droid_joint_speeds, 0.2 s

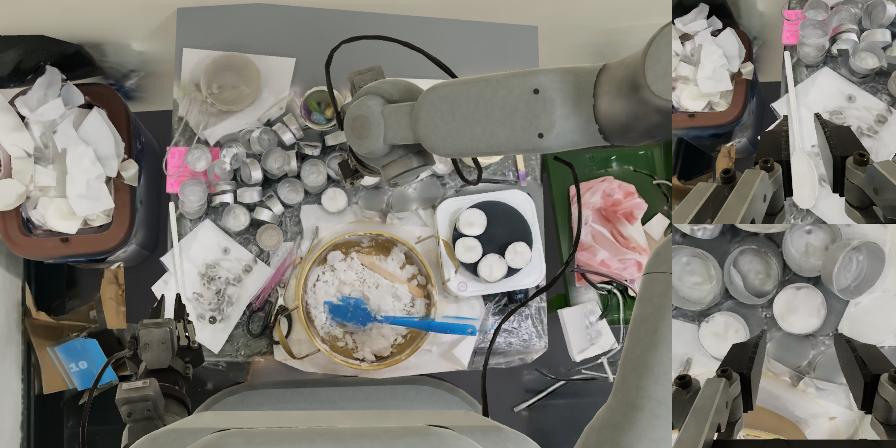R joints -152 -71 76 95 150 -20 41, 384 -52 45, 0 0 -100, 35 -94 0, 47. L joints 126 -70 -17 -131 -17 11 -28, 207 214 100, 71 8 -70, 12 -99 0, 16. Camera 137 -1 1196, 15 0 -99, -1 -100 0

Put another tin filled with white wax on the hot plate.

[-0.03, 0.02, 0.03, 0.00, -0.01, -0.01, 0.02, 0.54, 0.00, 0.00, 0.00, 0.00, 0.00, 0.00, 0.00, 0.84]
